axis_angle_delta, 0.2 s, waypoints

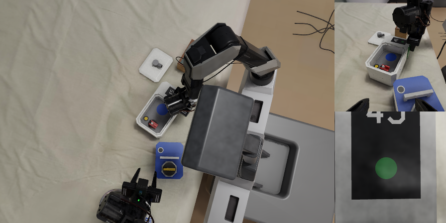R 210 -152 59, 0 0 -100, -31 -95 0, 8. L 282 145 243, 6 -70 -71, -100 -8 -1, 47. Camera 235 71 1062, 5 -17 -98, -96 -28 0

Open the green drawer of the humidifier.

right gripper: 0.0
left position: 0.1 -0.1 0.1; rotation: -0.57 0.19 0.80 0.5; gripper: 4.8
